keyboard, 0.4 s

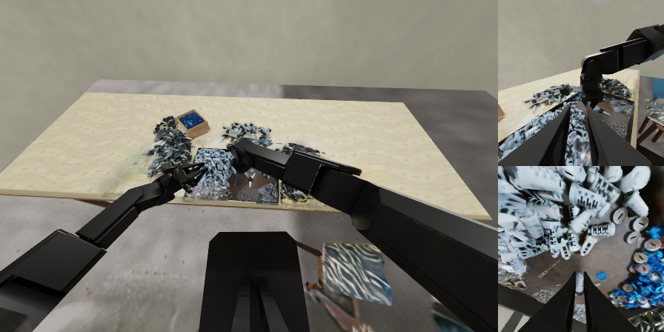R -25 585 309, 0 100 -2, 76 1 65, 11. L -171 451 253, 81 -1 58, 58 1 -81, 23. Base. Camera 614, 0 87 50, 100 0 0

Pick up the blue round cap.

R> f8 w4 i1 x11
